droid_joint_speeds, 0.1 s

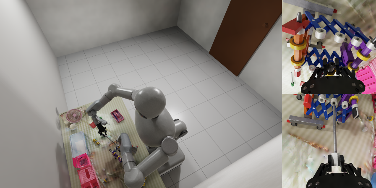R joints 63 50 -104 -51 35 -56 61, 385 -257 149, -16 75 -65, 85 44 29, 18. L joints -82 8 116 -101 42 -31 -54, 285 -54 163, 11 -13 -98, 74 68 -1, 17. Camera 327 463 1615, -26 -56 -79, -90 43 0

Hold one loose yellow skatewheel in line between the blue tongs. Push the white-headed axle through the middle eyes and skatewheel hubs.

[0.00, -0.01, 0.00, 0.01, 0.01, 0.00, 0.01, 1.00, 0.05, -0.01, 0.03, 0.06, 0.07, 0.01, 0.05, 1.00]
